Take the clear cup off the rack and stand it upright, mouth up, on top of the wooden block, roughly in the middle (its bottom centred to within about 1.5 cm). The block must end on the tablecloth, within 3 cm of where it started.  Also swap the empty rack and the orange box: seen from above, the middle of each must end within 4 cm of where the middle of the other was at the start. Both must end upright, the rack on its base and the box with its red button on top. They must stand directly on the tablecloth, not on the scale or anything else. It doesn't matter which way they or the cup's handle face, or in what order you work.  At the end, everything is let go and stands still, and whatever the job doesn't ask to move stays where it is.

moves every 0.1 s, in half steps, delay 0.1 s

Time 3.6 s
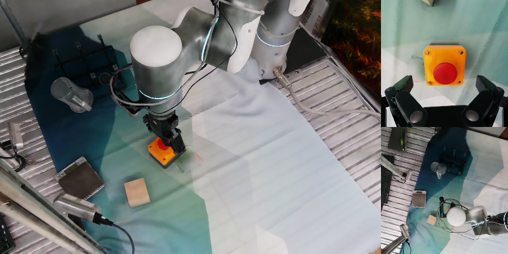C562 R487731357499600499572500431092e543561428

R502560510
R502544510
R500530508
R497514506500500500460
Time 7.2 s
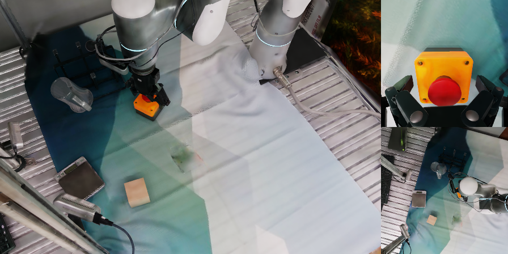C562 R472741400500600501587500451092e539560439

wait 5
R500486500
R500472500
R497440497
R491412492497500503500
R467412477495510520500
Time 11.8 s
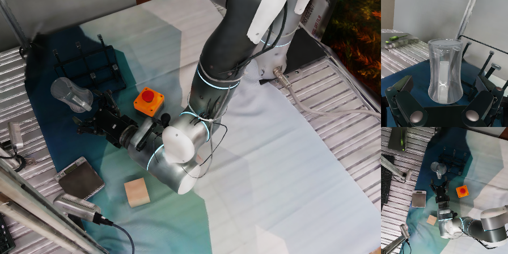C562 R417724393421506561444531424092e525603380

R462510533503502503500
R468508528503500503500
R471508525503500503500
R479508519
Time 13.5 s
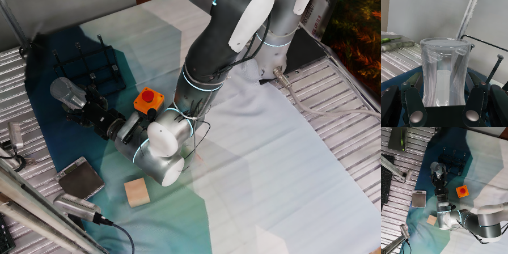C562 R409725400421502562442532425068e522606381

R498426493
R497394489497498500490
R498376487497496500490
R498368490496492499490
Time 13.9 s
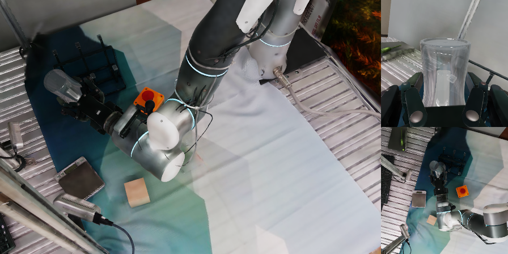C562 R408708398420502560444533424068e525594388

R500368492497488497490
R511392488507490493490
R519416483515492487490
R535456458532492478490
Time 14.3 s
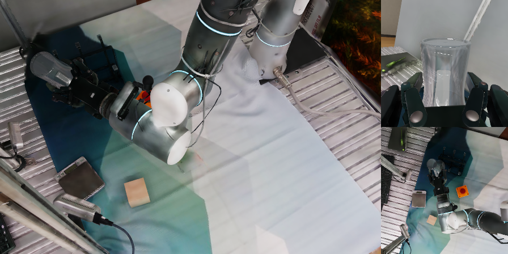C562 R409690396417504555450540423068e532580398

R546482441545494474490
R552504428549494472490
R551510418550494471490
R549510417550494471490
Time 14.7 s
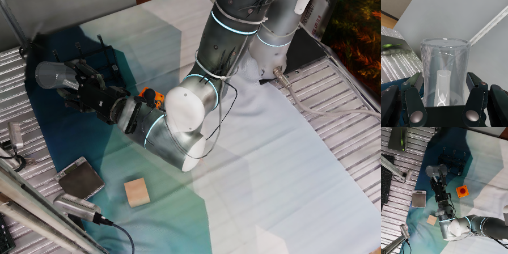C562 R419687386416502554467577446068e537579395

R549510417550494471490
R549512420550494471490
R549512420549494472490
R542510430542494477490
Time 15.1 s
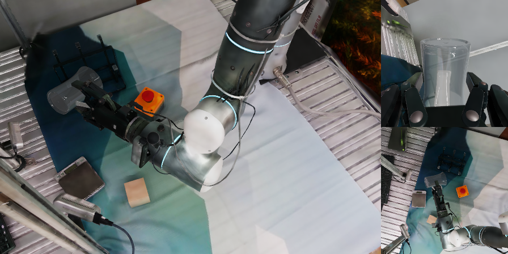C562 R427688375415501553486596477068e540582389

R537508438532496481490
R526504458522498488490
R516502469511498494490
R507500484
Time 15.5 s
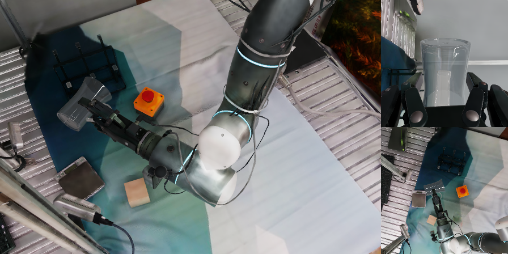C562 R434690365414500551500600500068e543585384

R501498490
R500496494
R499496496
R500496497
R500496497
R500498497
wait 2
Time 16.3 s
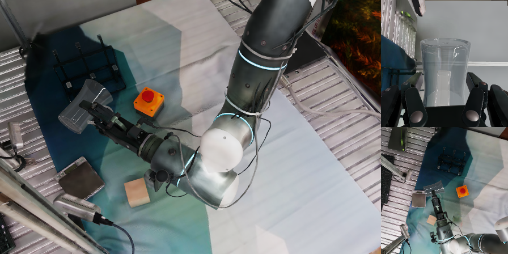C562 R434690364414500551500600500068e543586384

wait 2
R505502491507500496490
R512506484515500493490
R528516463529498484490
R539526448543496475490
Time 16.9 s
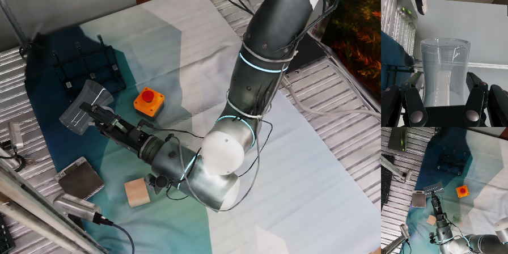C562 R435690363414499552505599510068e544587382

R548530435548496474490
R552532431550496474490
R552534428552496472490
R552534428550496471490
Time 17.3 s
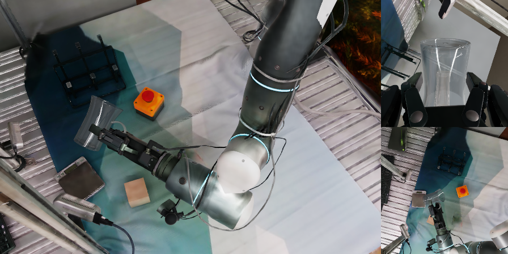C562 R445696351413497550526582550068e548594375

R551534430550496471490
R551532430550498471490
R552534431552498472490
R552534428549496472490
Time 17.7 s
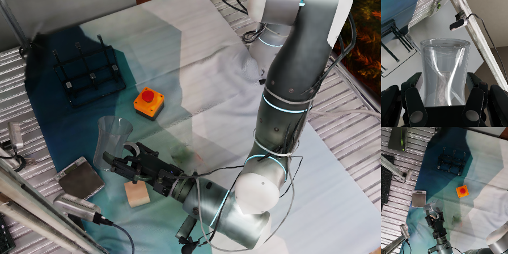C562 R455701339412497548541548578068e551602368

R552536431549496472490
R552532434549496472490
R543536444541498478490
R536540454529498484490e526544473
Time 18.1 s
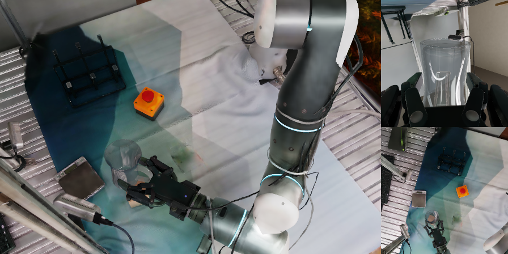C562 R464706327411498546545508589068e555610363

R519544474514498491490
R507542487504498499490
R499532499
R497522500
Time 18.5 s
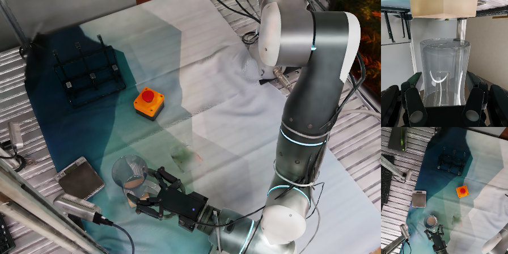C562 R467714324411498545545500589068e558616359

R499510499
R497504497
hold
hold
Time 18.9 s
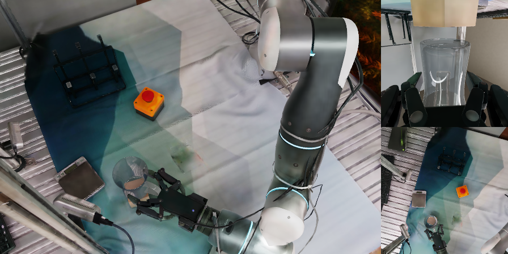C562 R467716324411498545545500589068e558618358

hold
R497504500
R499506501
R499512501
R499516501
R499520501
R500520503
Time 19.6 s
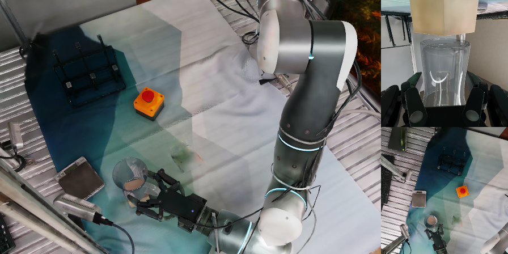C562 R467718324411498545545500589068e558620358

R500516503
R499510501
R497504500500500500525
R499502499500500500525
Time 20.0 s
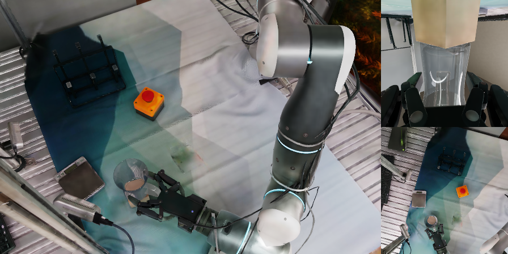C562 R467720324411498545545500589068e558621357

R500502500500500500525
R500502500500500500517
R500500500500500500505
hold
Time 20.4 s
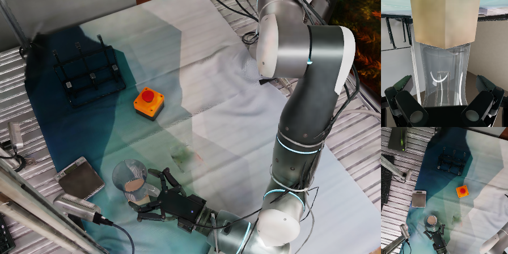C562 R467720324411498545545500589092e558622357

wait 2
R510498496
R520498491
R541490478
R557486469
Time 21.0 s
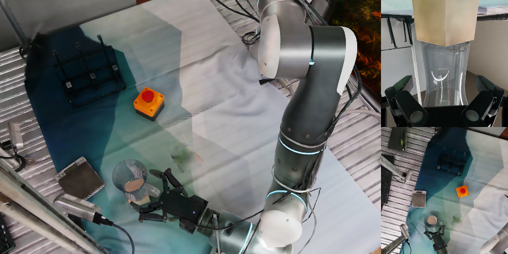C562 R470719323411497546546500589092e560621357

R563460463
R559436465
R548402471
R541380475
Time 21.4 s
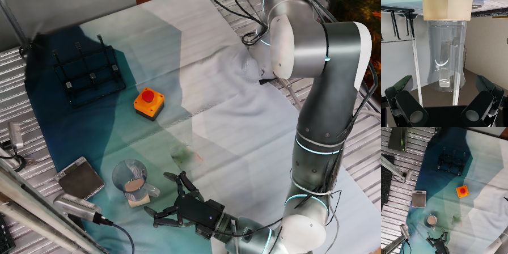C562 R480708318411497545545499589092e565617358

R526392502487508499500
R515412528480514498500
R490444562469526501500
R474468594459536499500
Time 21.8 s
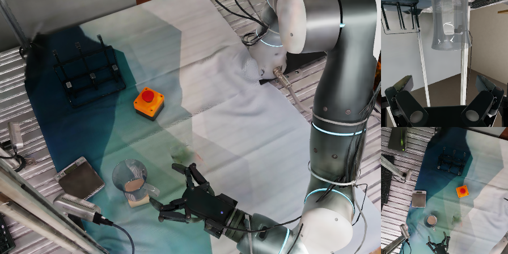C562 R484692323416505554554512583092e564604364

R458486613455542498500
R451490617450544500500e445424563
R449494623450546500500e445416577
R444490627450546500500
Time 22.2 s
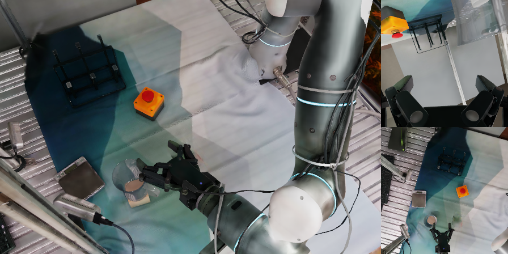C562 R477694344436528571576536554092e555591376

R439488630450546500500
R439488633450548500500
R438490634450548500494
R435490634450548500494
